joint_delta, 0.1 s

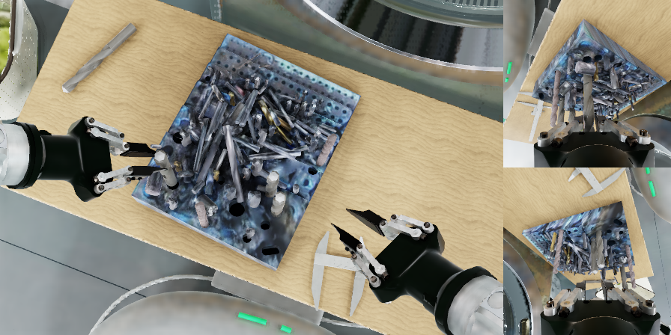R joints 48 17 -88 140 -94 31 -5, 329 -33 491, 31 64 -71, -90 44 1, 23. L joints 155 -13 -106 -132 125 -26 -29, 328 201 445, 35 -59 -73, 86 51 0, 16. Camera 202 34 1221, 20 7 -98, 34 -94 0

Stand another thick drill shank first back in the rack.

R520503479500504492500501 L479503535504511507506484
